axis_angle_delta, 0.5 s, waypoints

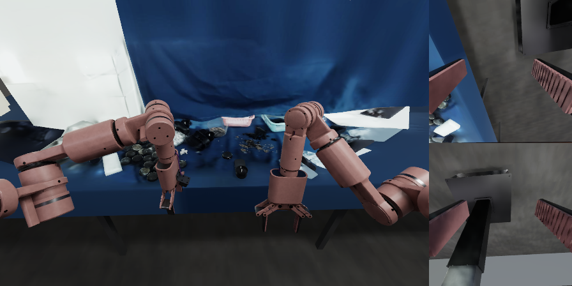R 370 -190 198, -25 1 -97, -7 -100 0, 81. L 473 120 200, 1 0 -100, -99 17 -1, 81. Base. Camera 54 -1 750, 80 -1 -60, -2 -100 -1

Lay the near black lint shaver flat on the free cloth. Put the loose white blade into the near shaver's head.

right position: 0.0 0.0 0.0
base: 2.5 0.1 0.0
